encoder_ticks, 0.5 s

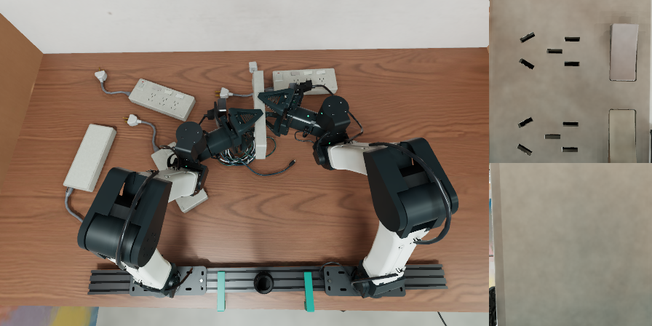R joints 16 118 54 64 -52 91, 430 0 188, 40 92 -1, -1 -1 -100, 92. L joints -17 108 40 67 47 -91, 385 15 186, 46 -89 -2, 3 -1 100, 86. Camera 75 31 788, 32 3 -95, 0 -100 -3
2230,3395,2667,2779,1454,3082,92,1856,3276,2499,2809,2580,1015,86

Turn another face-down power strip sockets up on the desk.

2155,3371,2727,2581,1421,2940,92,1984,3214,2524,2568,2738,1262,74
